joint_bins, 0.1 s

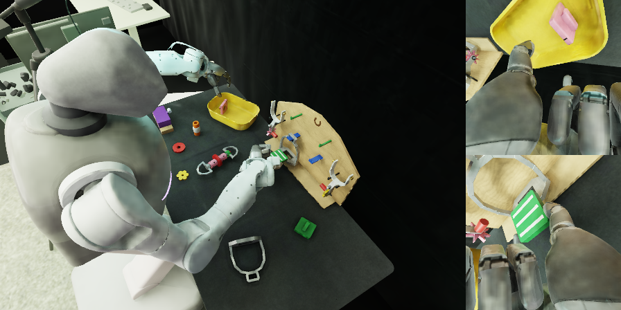R joints 33 -11 65 75 104 -38 24, 583 -56 73, 94 -1 -34, -2 -100 0, 57, tips -56 -63 202, -54 -134 201, -27 -79 96, -7 -82 91, 12 -87 82. L joints 67 -59 23 76 -87 17 -27, 574 371 134, 10 -17 -98, 82 57 -1, 72, tips -60 54 197, -60 140 197, -26 79 97, -7 82 92, 11 86 82. Camera 86 -554 926, 32 54 -78, 86 -51 0

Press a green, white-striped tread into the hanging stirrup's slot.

128 128 128 128 128 128 128 38 128 128 128 128 128 128 128 128 128 128 128 128 128 128 128 128 128 128 128 128 128 128 200 128 128 128 128 128 128 128 128 128 128 128 128 128 128 128
